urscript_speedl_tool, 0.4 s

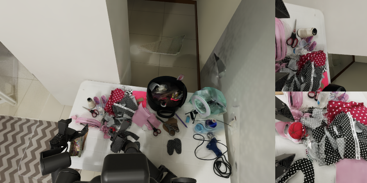R -142 1178 300, -17 87 47, 87 35 -34, 72. L -357 1034 341, 26 57 78, 95 1 -32, 108. Camera 1269, 0 88 47, 100 0 0

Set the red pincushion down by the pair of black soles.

speedl(in_tool([-0.030, -0.036, 0.015, -0.03, -0.13, -0.03]), a=5) # right
rq_move(86) # right
speedl(in_tool([0.000, 0.000, 0.000, 0.00, 0.00, 0.00]), a=5) # left
rq_move(0) # left
